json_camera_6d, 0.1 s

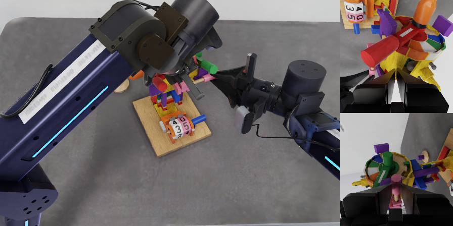R 104 -81 584, -81 -37 46, 8 70 71, 14. L 17 -104 533, 17 -11 98, -57 -82 0, 0. Camera 700, 2 -51 -86
{"right": {"position": [0.104, -0.081, 0.584], "rotation": [0.583, -0.615, 0.531, 0.083, 0.695, 0.714], "gripper": 0.014}, "left": {"position": [0.017, -0.104, 0.533], "rotation": [-0.805, 0.558, 0.201, -0.569, -0.822, 0.002], "gripper": 0.000}}

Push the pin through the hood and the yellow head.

{"right": {"position": [0.104, -0.082, 0.584], "rotation": [0.583, -0.614, 0.532, 0.081, 0.695, 0.714], "gripper": 0.000}, "left": {"position": [0.015, -0.102, 0.536], "rotation": [-0.810, 0.553, 0.196, -0.565, -0.825, -0.007], "gripper": 0.000}}
